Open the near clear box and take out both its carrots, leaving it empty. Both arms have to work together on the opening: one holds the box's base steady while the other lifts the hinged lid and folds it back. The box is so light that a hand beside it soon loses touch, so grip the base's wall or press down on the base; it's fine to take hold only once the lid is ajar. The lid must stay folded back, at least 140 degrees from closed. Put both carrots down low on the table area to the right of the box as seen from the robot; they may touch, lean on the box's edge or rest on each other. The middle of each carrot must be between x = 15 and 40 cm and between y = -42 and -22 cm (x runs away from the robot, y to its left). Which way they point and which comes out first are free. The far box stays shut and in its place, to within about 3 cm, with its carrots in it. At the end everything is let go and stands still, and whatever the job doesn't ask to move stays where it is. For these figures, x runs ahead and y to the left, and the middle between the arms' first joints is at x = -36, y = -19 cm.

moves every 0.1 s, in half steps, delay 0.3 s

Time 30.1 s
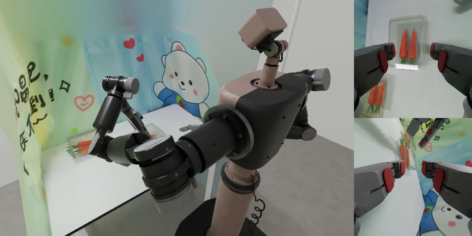C534 R506673460407517531498410543051e662650439 L453668455515590540565522427106e441604362

hold
hold
R500500500500500500505
hold
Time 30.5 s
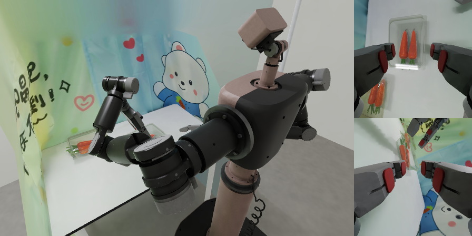C534 R506673460407517531498410543049e662650439 L453668455515590540565522427106e441604362

R500500500500500500505
hold
R500502500e500500498
R497506497494502499508e496500493
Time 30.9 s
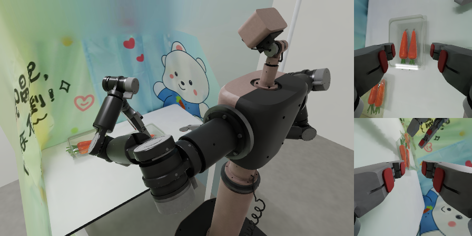C534 R506673460407517531498410543051e662650439 L453668455515590540565522427106e441604362

R493512496489504498500e490500486
R488516495485504497500e486500477
R486518493479506497508e483498471
R483518490473508498500e477498466
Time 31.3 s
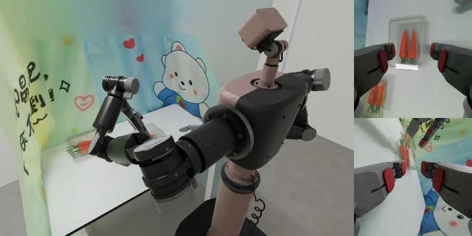C534 R506674460407518532499411546046e661650437 L453668455515590540565522427106e441604362

R479518489471508501500e474496461
R475514490469510501500e471492458
R473510492465510500500e466490455
R472504494464512503506e466488455
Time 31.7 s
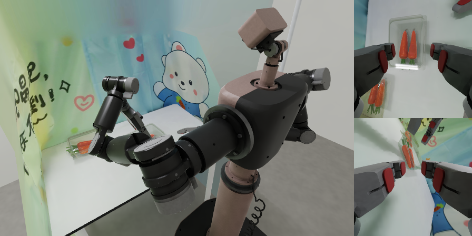C534 R502678458409525532500421561053e656649430 L453668455515590540565522427106e441604362

R474500502462514505500e465486457
R473492507463514507500e463484457
R475490514461516509508e463482457
R476490520463516509500e462480462
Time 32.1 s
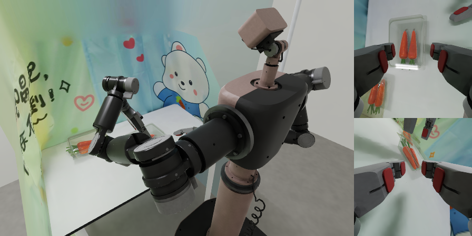C534 R496680457411532532506439579045e649647421 L453668455515590540565522427106e441604362

R480490527465516508500e463480466
R486490534467518510506e465478467
R490492537471518509500e468478471
R494494536475516508500e472480476
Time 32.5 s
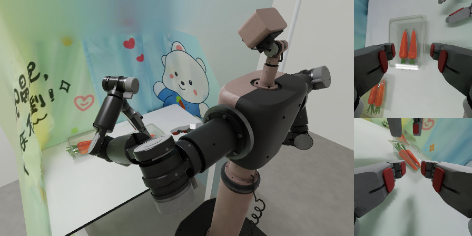C534 R491677461412535533519463591053e642643414 L453668455515590540565522427106e441604362

R496496536477514508500e475484481
R499500531481512507500e480486486
R502500524489510505505e485490489
R503502514494506501500e492494494
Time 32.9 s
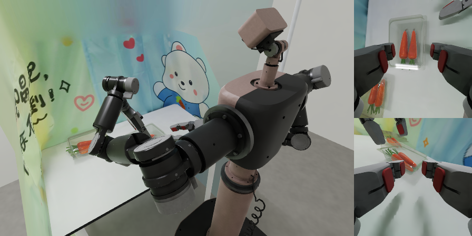C534 R490675467414536536530480593049e636639409 L453668455515590540565522427106e441604362

R501502504e496498499
R500502502498500500509
hold
hold
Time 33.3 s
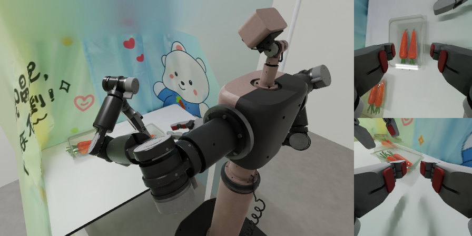C534 R490675471415536538536488592053e633638407 L453668455515590540565522427106e441604362

hold
hold
R500500500500500500507
hold
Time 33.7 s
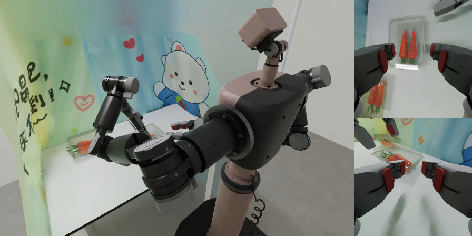C534 R490676471415536538536489593044e633638407 L453668455515590540565522427106e441604362

hold
R500500500500500500508
hold
hold
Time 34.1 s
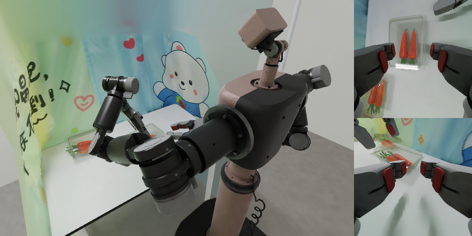C534 R490676471415536538536489593049e633638407 L453668455515590540565522427106e441604362

hold
hold
R500500500500500500507
hold
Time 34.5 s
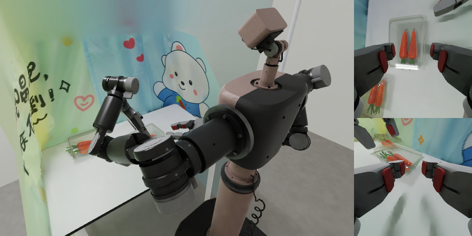C534 R490676471415536538536489593044e633638407 L453668455515590540565522427106e441604362

hold
R500500500500500500508
hold
hold
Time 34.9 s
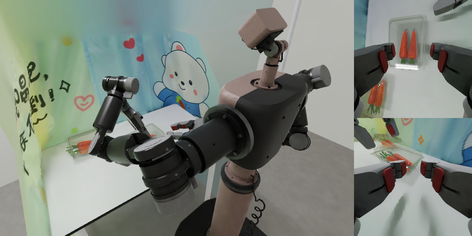C534 R490676471415536538536489593053e633638407 L453668455515590540565522427106e441604362

hold
hold
R500500500500500500506
hold
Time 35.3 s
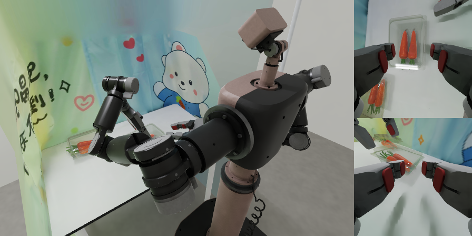C534 R490676471415536538536489593045e633638407 L453668455515590540565522427106e441604362

hold
R500500500500500500508
hold
hold
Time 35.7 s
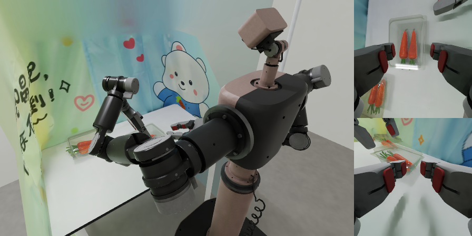C534 R490676471415536538536489593053e633638407 L453668455515590540565522427106e441604362

R500500500500500500505
hold
R500500500500500500507
hold
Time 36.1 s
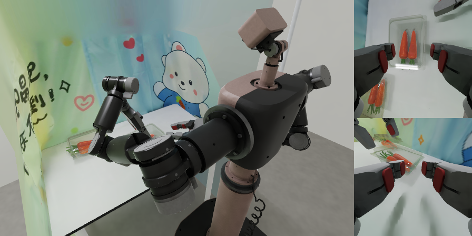C534 R490676471415536538536489593048e633638407 L453668455515590540565522427106e441604362

hold
R500500500500500500508
hold
hold
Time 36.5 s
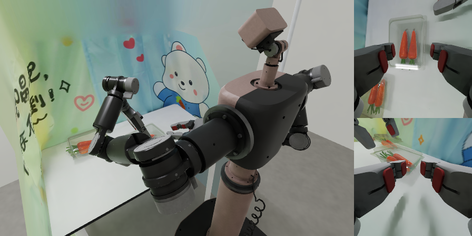C534 R490676471415536538536489593049e633638407 L453668455515590540565522427106e441604362

hold
hold
R500500500500500500508
hold
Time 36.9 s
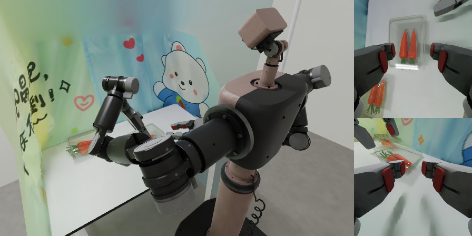C534 R490676471415536538536489593044e633638407 L453668455515590540565522427106e441604362

hold
R500500500500500500506
hold
R500502498500500500505
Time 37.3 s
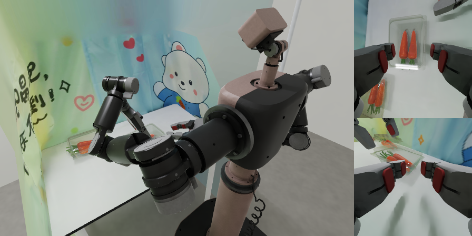C534 R490676471415536538536489593053e633638407 L453668455515590540565522427106e441604362

hold
hold
R500500500500500500508
hold
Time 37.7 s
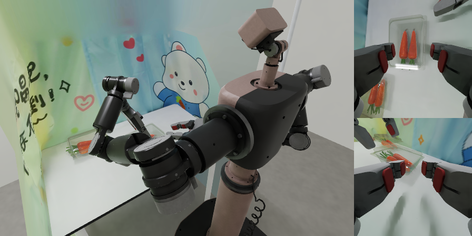C534 R490676471415537538536489593048e633638407 L453668455515590540565522427106e441604362

hold
R500500500500500500505
hold
R500500500500500500505
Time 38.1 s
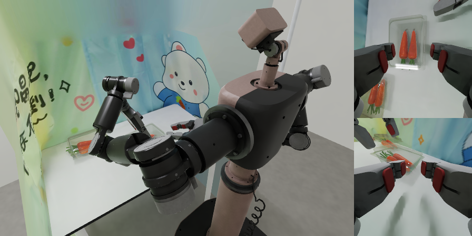C534 R490676471415537538536489593053e633638407 L453668455515590540565522427106e441604362

hold
hold
R500500500500500500508
hold
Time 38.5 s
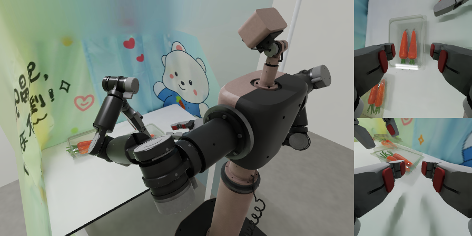C534 R490676471415537538536489593044e633638407 L453668455515590540565522427106e441604362

hold
R500498502500500500506
hold
hold
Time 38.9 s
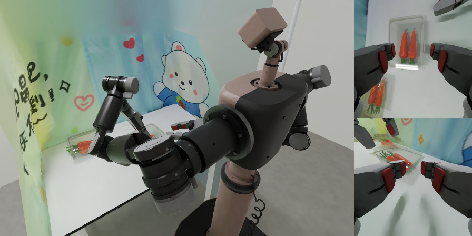C534 R490676471415537538536489593053e633638407 L453668455515590540565522427106e441604362

hold
hold
R500500500500500500508
hold
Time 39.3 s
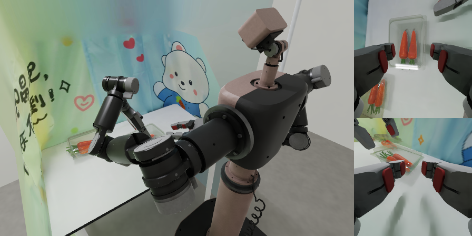C534 R490676472415536538536489593048e633638407 L453668455515590540565522427106e441604362

hold
R500500500500500500506
hold
hold
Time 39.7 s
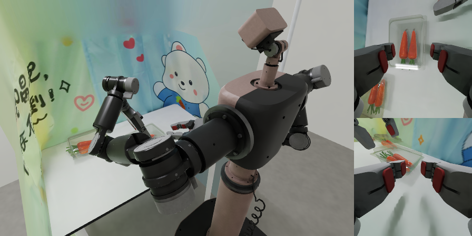C534 R490676472415536538536489593053e633638407 L453668455515590540565522427106e441604362

hold
hold
R500500500500500500508
hold
